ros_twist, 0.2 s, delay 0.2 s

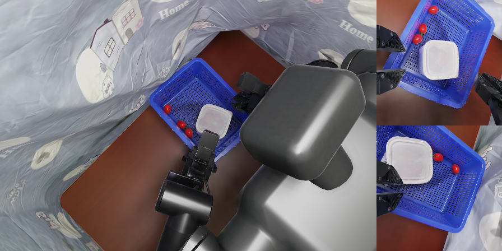R 222 -179 199, 47 15 -87, 35 -94 3, 13. L 189 23 210, 20 -45 -87, -93 -37 -2, 28. Camera 122 172 1273, 15 -16 -98, -73 -68 0

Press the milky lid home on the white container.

finished: true
